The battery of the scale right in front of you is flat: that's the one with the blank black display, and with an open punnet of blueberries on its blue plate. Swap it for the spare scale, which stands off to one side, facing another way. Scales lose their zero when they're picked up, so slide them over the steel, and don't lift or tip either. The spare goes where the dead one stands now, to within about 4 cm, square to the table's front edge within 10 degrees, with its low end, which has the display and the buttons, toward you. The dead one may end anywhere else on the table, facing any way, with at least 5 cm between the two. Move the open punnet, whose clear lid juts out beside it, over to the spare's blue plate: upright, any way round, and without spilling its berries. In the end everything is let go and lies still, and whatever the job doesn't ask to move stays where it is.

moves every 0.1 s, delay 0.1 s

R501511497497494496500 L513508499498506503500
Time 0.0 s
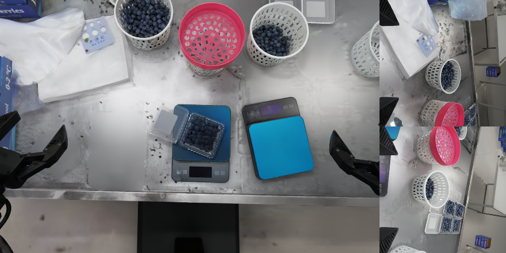C584 R590643271480557580596495528103e582634149 L424647270522559578596499474103e435637151

R501521493495487492500 L527515498495512507500
R502517494496491494500 L520513497496509505500
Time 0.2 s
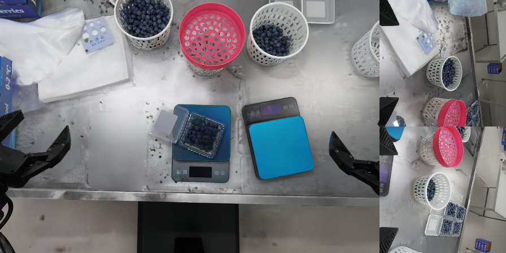C584 R590646270476560576593491537103e585633148 L429650270525562574594502466103e433636150

R503519493495491494500 L520512497496509505500
R502522493494487492500e533482492 L527517497495512507500
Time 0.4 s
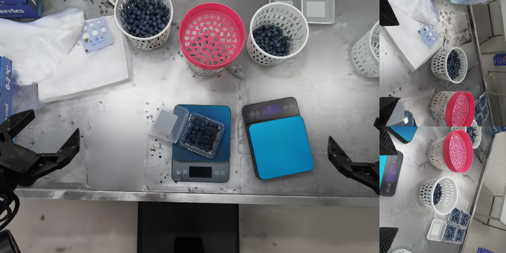C584 R590649269474563573590489542103e590630146 L432652270527564572592504461103e429635150

R503518494495491495500e526485494 L520512498496509505500
R504518493495491494500 L520513498496509505500e477493507
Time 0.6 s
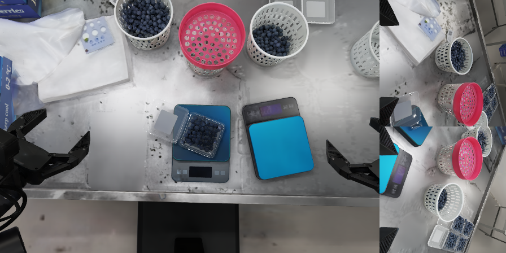C584 R591653268471567568586487549103e596627145 L437654269530568567589506454103e425634151

R503522492495487491500 L527516498495512507500
R502517494496491494500 L520511498496509505500
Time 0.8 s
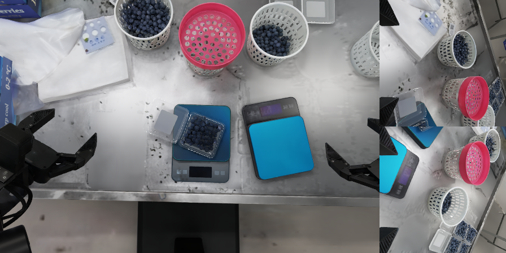C584 R591657267469571564580483557103e600625145 L442658269532571562585508447103e420633153

R501519493495491495500 L520510499497509505500
R501523493494487492500 L526515499496512507500
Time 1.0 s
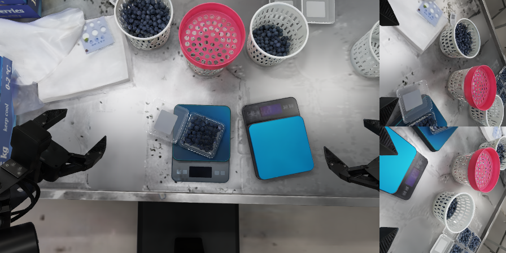C584 R591660266468573560576482562103e604622145 L446660269533574559581510443103e416631155

R502517494496491494500 L520511499497509505500
R502517494496490494500 L519510500497509506500
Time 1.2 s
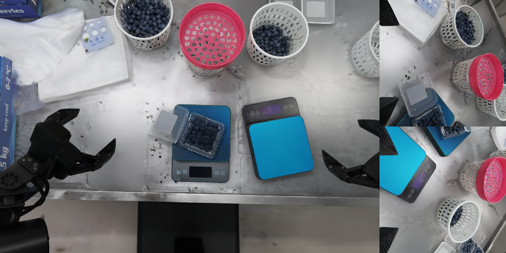C584 R592664265468577555570481568103e607620146 L451662268535576554576511436103e413630159

R502523493494487492500 L526515499495512507500
R503517495495491494500 L519509500497509505500
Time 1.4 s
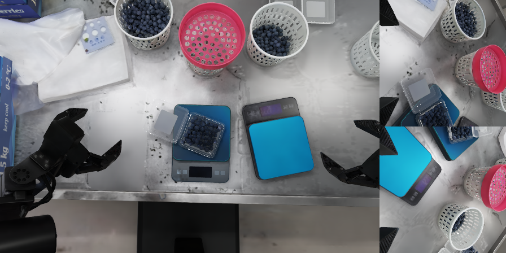C584 R592668264467580550563479575103e610618147 L456666267535580548570511430103e410630163

R502517495495491494500 L518508501497509506500
R503522494495487492500 L526514499495512507500
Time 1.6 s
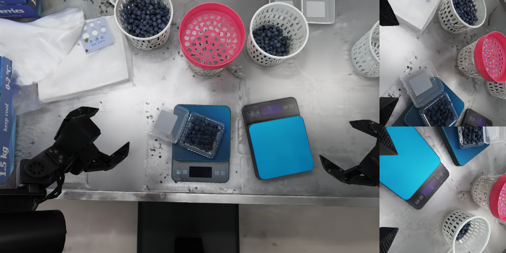C584 R593671263468583545558480579103e614615149 L459668267535583545566512426103e407629170

R502516496496490495500 L519508502498510505500e498499524
R504517496495491495500 L518508503498509505495e501499525
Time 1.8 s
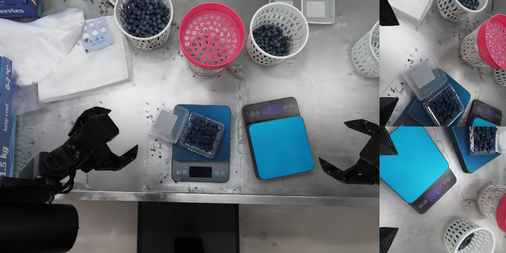C584 R593675262468586540550480584103e617613151 L464670267534585540560513421103e406628175

R505521497495487492500 L528516498495512507495
R504515498496491494500 L520508501497509505500
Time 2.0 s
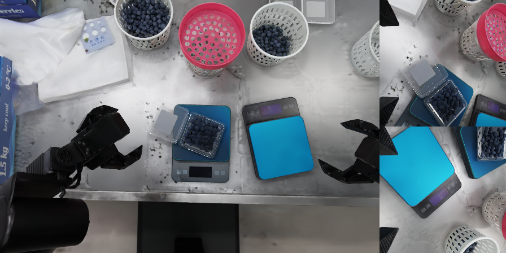C584 R594679261469589534541480589103e620611154 L469674265534588533553511416100e406628181

R504516498496490494500 L518506504498509505500
R505522497495486492500 L525514500496512507500
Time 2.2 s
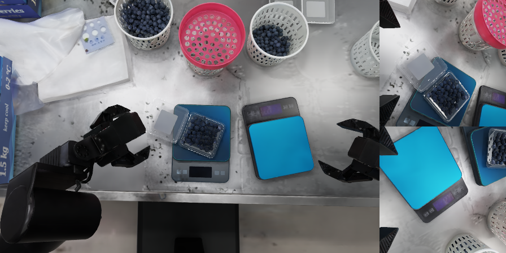C584 R595682261471591530535481592103e622609157 L473675266533590530547511413098e407627188

R505515498496491494500 L518509501498509505500
R505515499496491494500 L519507504498509505500
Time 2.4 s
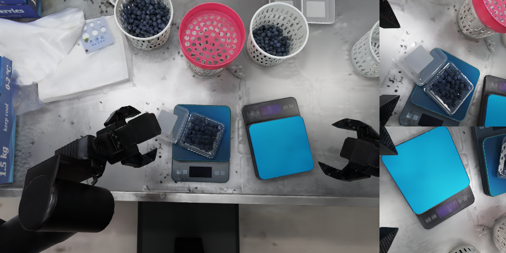C584 R596686260473593525527483595103e624608161 L477678265531592525540511409098e408626194

R506521498495487492500 L526513500496512507500e517498534
R505515499496491495500 L519507502498509505500e515500523
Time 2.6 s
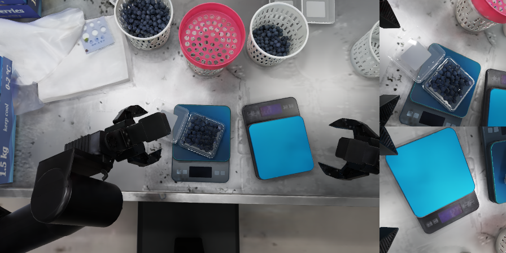C584 R597690260476595519517485597103e626607164 L482681265529594519532509406098e410625199

R505514500496491494500 L522509502498509505500
R508520500495487492500 L527515500496512507500
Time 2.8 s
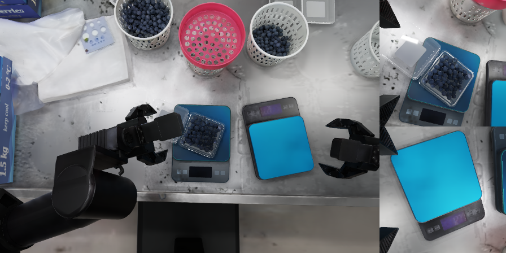C584 R598693259479596516511487598103e627606168 L485683264527595516527509404098e413625205

R505514501496491495500 L520508501497509505500
R506512502497492495500 L517505504498507504500
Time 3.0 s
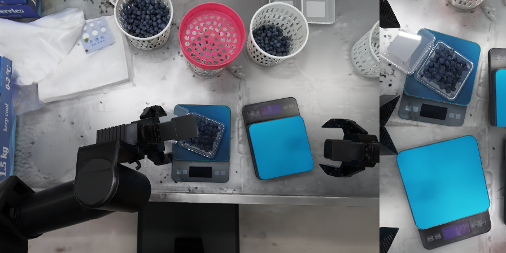C584 R599696259482598511503490599103e627606172 L490685264524596511519507402098e417624210

R506514502496490494500 L519510501497508505500
R506515501496491494500 L521510500497509505500
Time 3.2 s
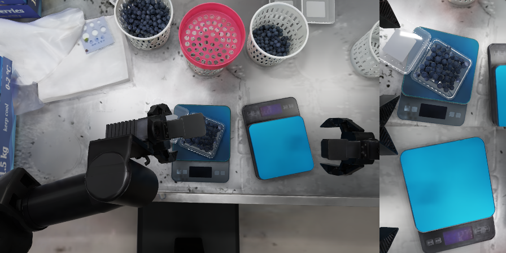C584 R601700259486599506495493600103e627606175 L494688264521597507514505401098e420623214

R503507503498495497500 L513504502499506503500e514502508
R501506502498496498500 L510503502499505502500e513503504
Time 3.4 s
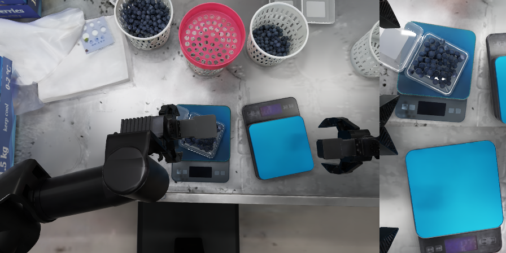C584 R602701259488599504491495599103e626607178 L497688265519598506508504400098e423623216

R502507502498495497500 L511507497498504502500
R501508501498495498500 L510506499499504503500
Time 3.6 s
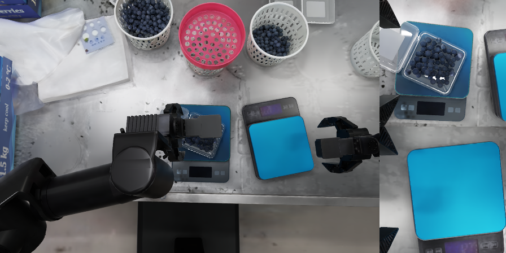C584 R603703259491600502487496599103e626608179 L499690264518598503506502400098e425623217

R501506501499496498500 L509504500499504502500
R502505501499497498500 L507503501499503502500
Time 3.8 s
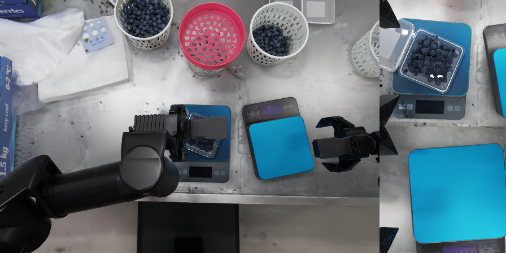C584 R603704260492600502485497599103e625608180 L500691264516599502503502400098e427623219

R500504500499497499500 L505503500499502501500
R501504501499498499500 L506502500499503501500e508504499
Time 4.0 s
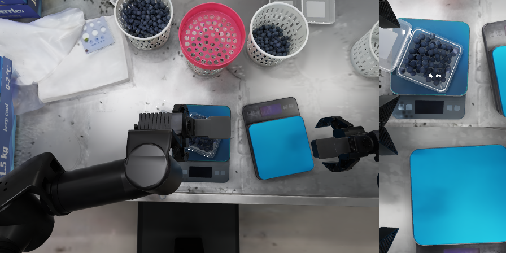C584 R604705260493600501482498598103e625609181 L502691264515599501501501400098e429623219

R501504501499498499500 L505503500499502501500e509504499
R500504500499497499500 L506504499499502501500
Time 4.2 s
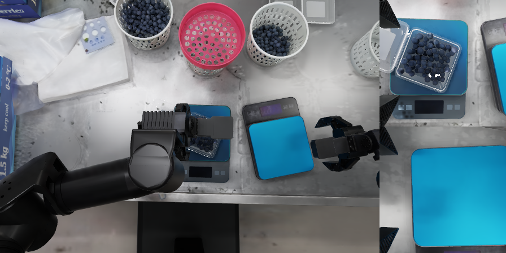C584 R604706260494600500481499598103e625609182 L502692264514599500499500400098e430624219

R500503500 L504502499
L502501500
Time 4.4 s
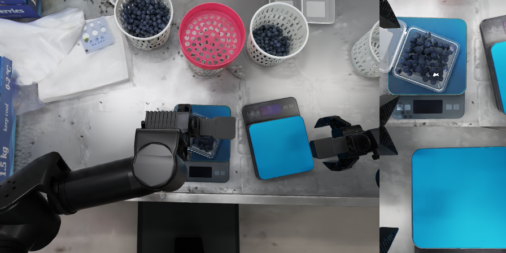C584 R604706260495600499480500598103e624609182 L503692264514599500498500400098e431624220

hold
hold
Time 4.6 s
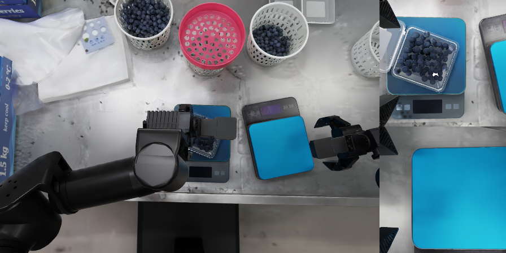C584 R604706260495600499480500598103e624609183 L503693264514599500498500400098e431624220

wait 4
L515503501500500498500
L530506502500500496500
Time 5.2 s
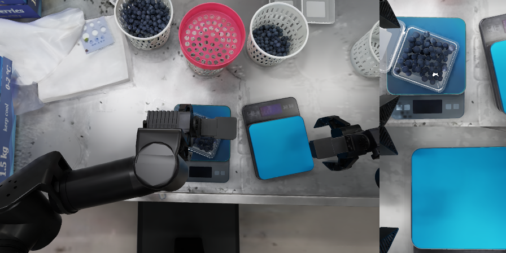C584 R604707260494600499479500598103e624610183 L505693264514599500498501400098e433624220

L524504500499500497500
L524504500499499497500
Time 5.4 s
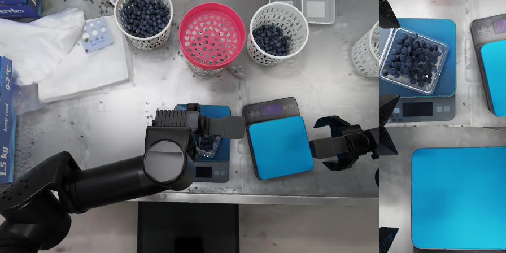C584 R604707260494600499479500598103e624610183 L511694264517599500498500400098e437625220

L530506502500499496500
L537507500499500494500
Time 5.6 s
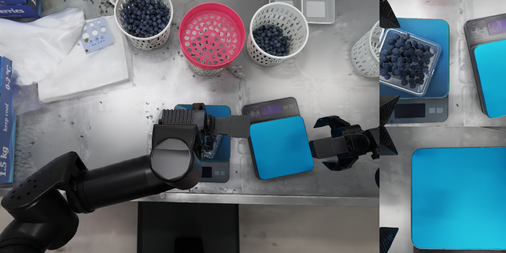C584 R604707260494600499479500598103e624610183 L517695265519598500498501400098e441626219

L536508500499500494500
L536508502499499495500
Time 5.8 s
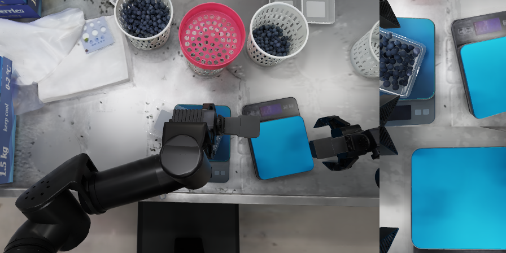C584 R604707260494600499479500598103e624610183 L524697266523597500498501400098e446628218

L536508500499499495500
L536510501499499495500
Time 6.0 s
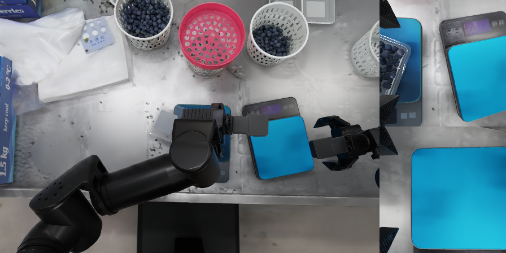C584 R604707260494600499479500598103e624610183 L531698267527596500498501400098e452628217

L534514500499500495500
L532515500499500495500
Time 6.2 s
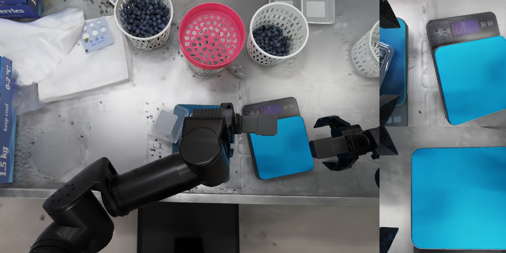C584 R604707260494600499479500598103e624610183 L538701267530595500498501400098e457629217

L523523499499499495500
L516530499499499495500
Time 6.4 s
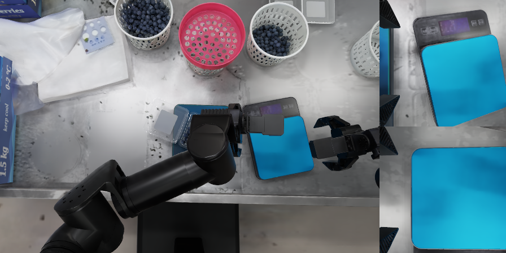C584 R604707260494600499479500598103e624610183 L545705267535594500499500400098e460628216

L504521501
R503512507 L496517503
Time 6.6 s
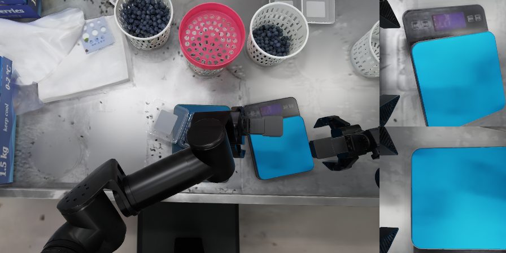C584 R604707260494600499479500598103e624610183 L546711267536593499499499400098e461628217

R506525514 L497521502
R504518511 L496517499
